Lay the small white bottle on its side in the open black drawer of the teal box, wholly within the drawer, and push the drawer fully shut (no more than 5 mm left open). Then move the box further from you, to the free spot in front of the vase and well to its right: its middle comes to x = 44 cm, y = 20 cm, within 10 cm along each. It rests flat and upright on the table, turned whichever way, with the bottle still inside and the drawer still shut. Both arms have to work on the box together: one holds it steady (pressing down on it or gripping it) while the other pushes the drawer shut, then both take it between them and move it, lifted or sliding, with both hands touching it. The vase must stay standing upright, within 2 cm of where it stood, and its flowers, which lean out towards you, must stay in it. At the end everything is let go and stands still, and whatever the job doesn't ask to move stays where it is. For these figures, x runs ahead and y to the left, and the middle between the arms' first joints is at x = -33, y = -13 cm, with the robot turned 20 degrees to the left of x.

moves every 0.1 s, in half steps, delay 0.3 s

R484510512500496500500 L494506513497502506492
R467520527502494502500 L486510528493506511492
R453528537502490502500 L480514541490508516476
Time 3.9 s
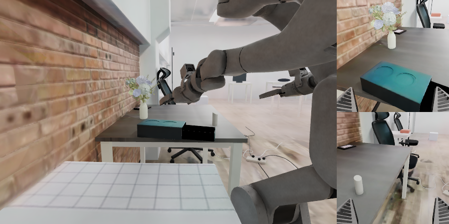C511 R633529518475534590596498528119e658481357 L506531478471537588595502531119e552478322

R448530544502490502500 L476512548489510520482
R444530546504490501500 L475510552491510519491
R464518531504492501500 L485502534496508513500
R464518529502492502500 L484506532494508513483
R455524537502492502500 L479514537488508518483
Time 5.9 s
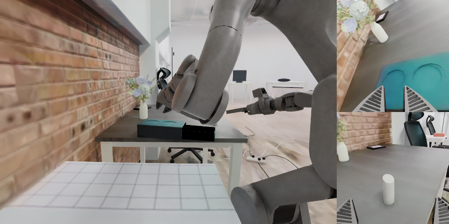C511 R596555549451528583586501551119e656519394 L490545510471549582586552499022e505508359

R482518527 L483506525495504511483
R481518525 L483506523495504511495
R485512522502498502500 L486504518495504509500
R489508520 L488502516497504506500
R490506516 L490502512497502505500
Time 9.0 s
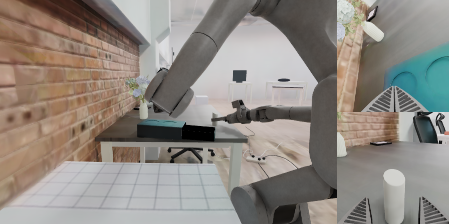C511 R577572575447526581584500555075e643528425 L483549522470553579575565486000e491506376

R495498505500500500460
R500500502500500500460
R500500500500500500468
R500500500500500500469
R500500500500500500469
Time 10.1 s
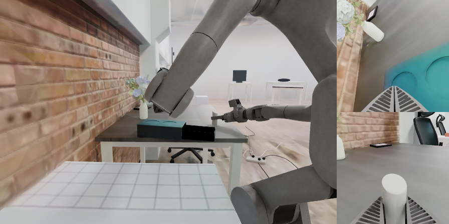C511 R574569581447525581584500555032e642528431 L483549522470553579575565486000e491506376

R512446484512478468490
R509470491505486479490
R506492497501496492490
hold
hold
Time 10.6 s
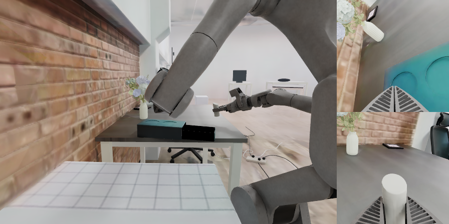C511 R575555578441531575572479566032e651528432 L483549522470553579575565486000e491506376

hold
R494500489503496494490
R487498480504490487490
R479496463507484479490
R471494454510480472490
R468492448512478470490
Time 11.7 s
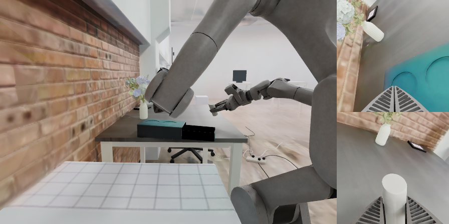C511 R566553564436541565547454575032e663527435 L483549522470553579575565486000e491506376

R472494459514478470490 Le510510499
R472492459514478470490 L502504500
R472494459512478470490
R473492463512478470490
R473490465514480470490
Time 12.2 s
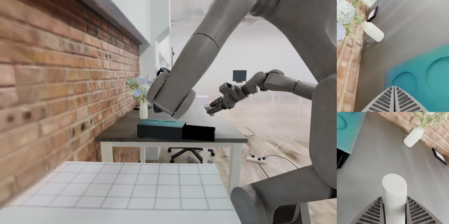C511 R557553551436553556516437576032e670524444 L483549522470553580575565486000e492506376

R471490466514480470490
R471490468514478472490 L497508506
R470488470514478472490 L494514515
R469492466514478470490 L488522532
R465492467514480472490 L484524543
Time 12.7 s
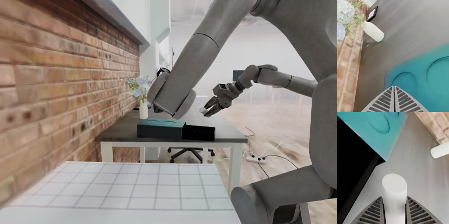C511 R550554538442564550482430570032e670520457 L483550522470553579575565486000e492507376

R465496467514480472490 L482528547
R464500463512478472490e451470567 L482526547e509518537
R462504461512476472490e447466570 L484528547e511518535
R462498473514478472490 L486528544
R463520481514480472490 L490524528
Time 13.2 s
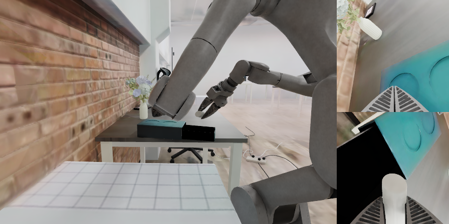C511 R542557525451574546451433555032e662515471 L479557529470553579575565485000e493509382

R464526505515482476490e441456557 L496518513
R477520509510488486490 L503512506
R485524506505494495490 L502508502
R494536501e493490509 L502506502
R499542496e493488511 L504506499
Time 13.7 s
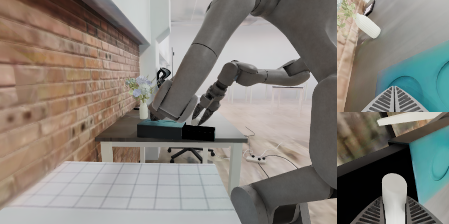C511 R535564518461580546427443538032e650506486 L477564536469553579575565486000e495512386

R497520510 L504508499
R497518506 L504506499
R500522500 L504506497
R501522496497500496490e493490509 L504508497
R501520494e492486513 L504508497
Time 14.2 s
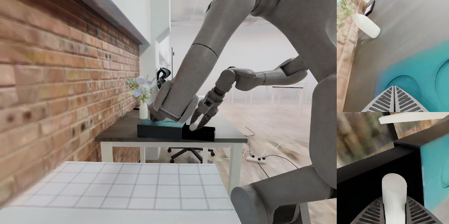C511 R534570519461580547426443536032e648504488 L477565536469552580575565486000e495512386

R495504507 L504508497
R497508505 L504508497
R500512502 L503510495
R502512498 L503510495
R501510496e499492506 L503510495
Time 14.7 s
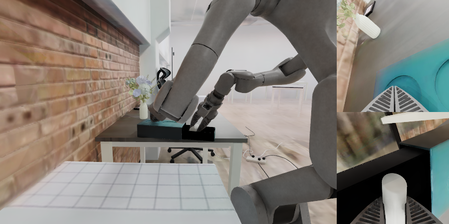C511 R534574519462580546425444536032e647504488 L477565536469552580574565486000e495512386

R501508496e499492508 L503510495
R498496502 L503510495
R498498500 L503510495
L503510495
L503510495
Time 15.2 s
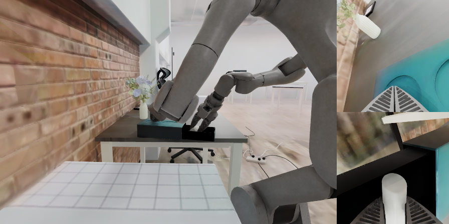C511 R534576519463580546425444536032e647503489 L477565536469552580574566486000e495512386

L504510497
L503510495
L503510495
L503510495
L503510495
R500500502500498500514 L503510495
R500500500500498500514 L503510495
R500498500500500500513 L503510495
L503510495
L503510495
L503510495
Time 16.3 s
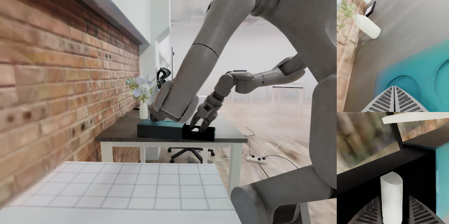C511 R534576519463581546425445536042e647503489 L477565536469552580574566486000e495512386

L503510495
R502486500497504506500 L503510495
R505476495493510511500 L503510495
R516466488486520516500 L503510495
R520454483483526523500 L503510495
R524458481481526525500 L503510495
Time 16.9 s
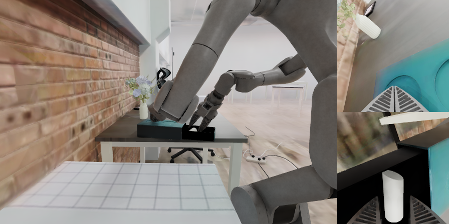C511 R533573519461580546427443538044e648503489 L477565536469552580574566486000e495512386

R527468478479526523500 L503510495
R533484473479528523500 L503510495
R534496469479528525500 L503510495
R537508464479526525504e547558415 L503510495
R541518460477526523505 L503510495
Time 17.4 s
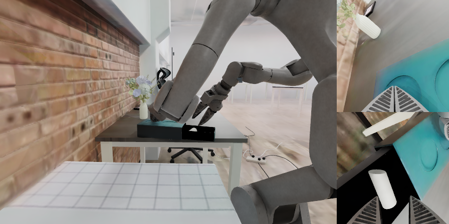C511 R537561517454577544450437559044e654507484 L477565536469552580574566486000e495512386

R544528451477526521505 L503510495
R542528452477526521500 L503510495
R541530450475524524500 L503510495
R539526448475524524500e534536342 L503510495
R536528442477524523500e525526329 L503510495
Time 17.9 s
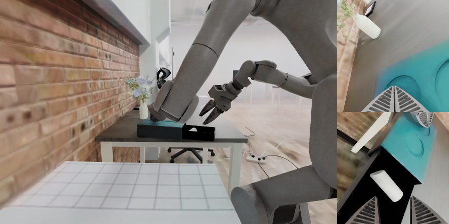C511 R545559512447572545482439577049e663518463 L477565536469552580574566486000e495512386

R531530435475524524500 L503510495
R528528440475522526506 L503510495
R525524448477522525506e504484338 L503510495
R519530451477524525507e488474340 L503510495
R513536450475524526505 L503510495
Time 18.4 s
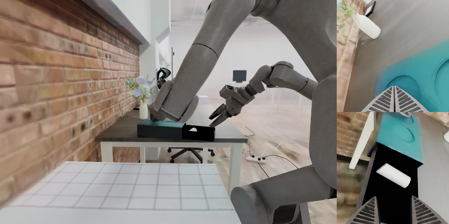C511 R554561506442567546514452587050e670525429 L477565536469552580574566486000e495512386

R509542462475524526508 L503510495
R506546471478526527506 L503510495
R501548478480526527509 L503510495
R497550478477526525506 L503510495
R476542489479524523507 L503510495
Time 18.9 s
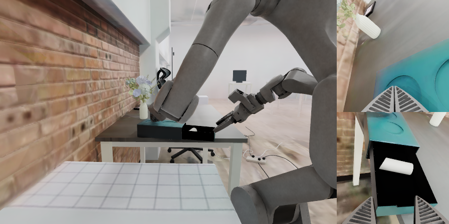C511 R559566501438562548539471587060e668520399 L477565536469552580574566486000e495512386

R458534500481524523500 L503510495
R439518509488518514500 L503510495
R429508514493510505500 L503510495
R437500515494506503500 L503510495
R440500518496504501500 L503510495
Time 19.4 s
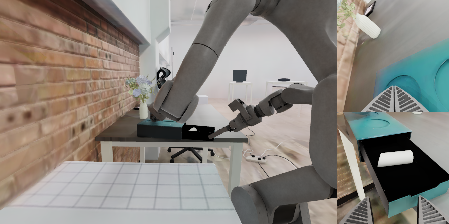C511 R554576500437557553563497578071e654514385 L477565536469552580574566486000e495512386

R430500518498504498500 L503510495
R426500518498502498500 L503510495
R426498518496502499500 L503510495
R426498518497502496500 L503510495
R428496518497502496500 L503510495
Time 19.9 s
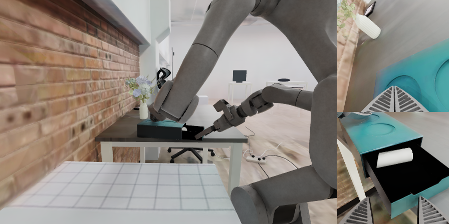C511 R538577503440559554566500575071e639516390 L477565536469552580574566486000e495512386

R451496511 L503510495
R461496510e482508531 L503510495
R463500507498502500500e488510532 L503510495
R465500507 L503510495
R470500504 L503510495
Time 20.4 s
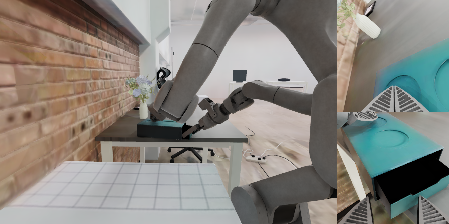C511 R524577507442561553568500573071e626517397 L477565536469552580574566486000e495512386

R472500500498500498500 L503510495
R475500497 L503510495
R479498497e501510524 L503510495
R484500498e508514525 L503510495
R490502503 L503510495
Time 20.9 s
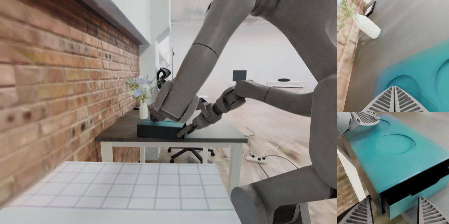C511 R518577509443562554569500573071e622517402 L477565536469552580574566486000e495512386

R488502500 L504508497
R485502496 L504508497
R487502494 L503510495
R491502493e503506510 L503508495
R491500491e505506509 L504508497
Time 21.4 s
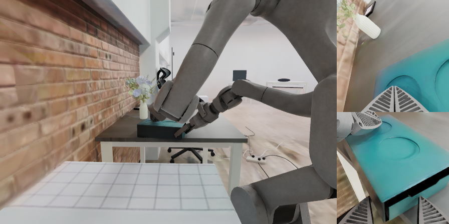C511 R515577510444562554569500572072e622519406 L477565536469552580574566486000e495512386

R493500491 L504508497
R493500491 L506508497
R493500491 L506508497
R493500491 L504508497
R493500493 L504508497
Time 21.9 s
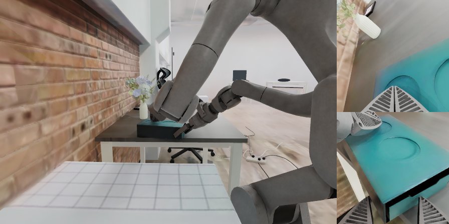C511 R514577511444563554569500572072e622519408 L477565536469552580574566486000e495511386

R495500491498498500500 L498492498498506502500
R497500490498498498500 L490476499497514506500
R499500490496500499500 L463470495498522512500
R500500498 L440472490500526516500
R500500500498500498500e502508518 L441488484498524516500
Re505510523 L443500480498522514500
R505500505499500496500 L437504481498522512500
L432508477498522512500
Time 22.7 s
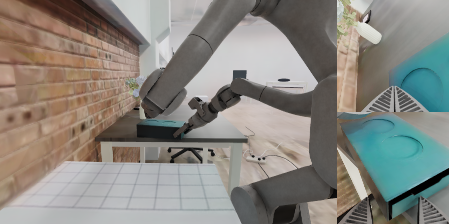C511 R514577509444564553569501573072e621519408 L470560535476550583567570477000e488504381

L455504484497514510500
R500500500497500496500 L460518485497516510500
Re499506522 L451530485500522512500
R498498498497500496500e501506522 L443528484500522514500
R505500503 L479536497500516512500
